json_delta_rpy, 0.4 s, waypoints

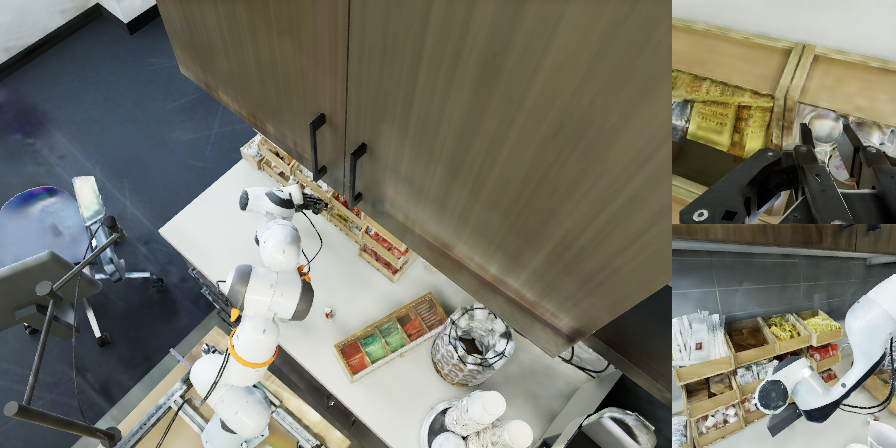R 678 260 71, 70 -33 -64, 15 94 -32, 25. Camera -15 -375 1722, 35 29 -89, 64 -77 0

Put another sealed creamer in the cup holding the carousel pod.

{"arm": {"position": {"x": -118.1, "y": 21.2, "z": 91.6}, "rotation": {"roll": 3.1, "pitch": 22.5, "yaw": -7.8}, "grip": 0.28}}
